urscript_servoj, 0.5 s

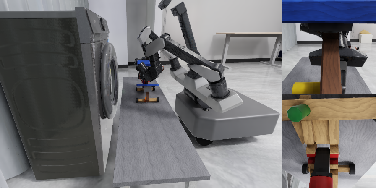R joints 9 117 -22 -45 50 110, 249 -158 413, 8 82 -57, -100 9 -1, 0. L joints -44 134 -57 -58 -43 38, 267 -98 454, -7 -97 -25, -100 7 0, 19. Camera 451 1023 770, -12 -92 -37, -99 13 -1
servoj([0.1570, 2.0359, -0.3876, -0.7831, 0.8655, 1.9189]) # right
rq_move(255) # right
servoj([-0.7637, 2.3322, -0.9866, -1.0134, -0.7520, 0.6599]) # left
rq_move(200) # left

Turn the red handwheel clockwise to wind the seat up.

servoj([0.1661, 2.0427, -0.3253, -0.8334, 0.8714, 1.9151]) # right
servoj([-0.7618, 2.3315, -0.9861, -1.0165, -0.7542, 0.6532]) # left
rq_move(255) # left
